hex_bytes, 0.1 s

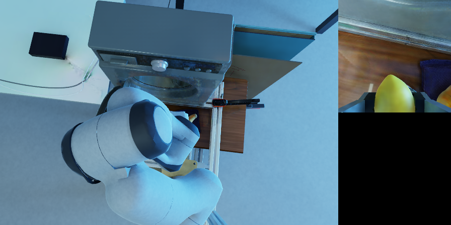R -22 1014 156, 2 98 18, 100 -4 9, 37. Camera 1081, 0 98 19, 100 0 0

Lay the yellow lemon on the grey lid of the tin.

7E681A8007F97F580F8CF
